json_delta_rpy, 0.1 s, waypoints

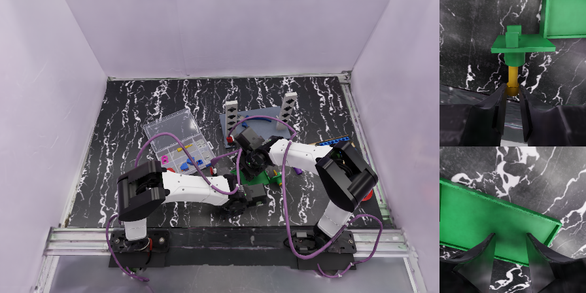R 244 -80 20, 26 22 -94, 66 -75 0, 41. L 94 4 28, 31 11 -94, 32 -95 0, 15. Camera -186 13 939, 51 2 -86, 1 -100 -2

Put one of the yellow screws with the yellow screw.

{"right": {"position": {"x": -0.7, "y": -3.0, "z": -11.8}, "rotation": {"roll": 0.1, "pitch": -0.7, "yaw": -0.3}, "grip": 0.49}, "left": {"position": {"x": -17.5, "y": -9.4, "z": -0.3}, "rotation": {"roll": -0.4, "pitch": -0.2, "yaw": 1.0}, "grip": 0.15}}
